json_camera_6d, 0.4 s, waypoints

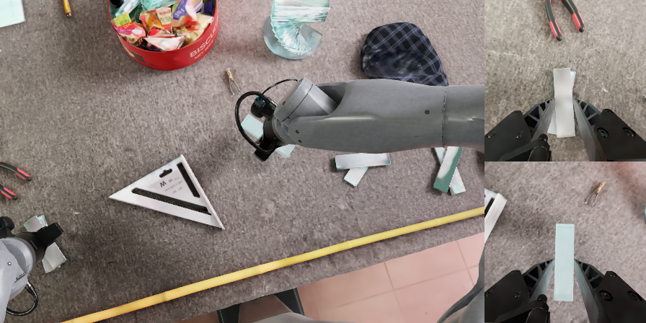R 55 -56 934, -20 7 98, 58 -79 18, 30. L -410 168 910, -14 1 99, 81 -57 12, 30. Camera 945, 0 -23 -97
{"right": {"position": [0.055, -0.056, 0.934], "rotation": [-0.786, -0.606, -0.119, 0.584, -0.792, 0.175], "gripper": 0.030}, "left": {"position": [-0.410, 0.168, 0.910], "rotation": [-0.565, -0.822, -0.074, 0.813, -0.570, 0.118], "gripper": 0.030}}

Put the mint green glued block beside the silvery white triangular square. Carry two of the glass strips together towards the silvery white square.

{"right": {"position": [-0.021, 0.013, 0.926], "rotation": [-0.533, -0.843, -0.067, 0.833, -0.537, 0.128], "gripper": 0.000}, "left": {"position": [-0.412, 0.171, 0.910], "rotation": [-0.468, -0.882, -0.058, 0.875, -0.472, 0.109], "gripper": 0.000}}
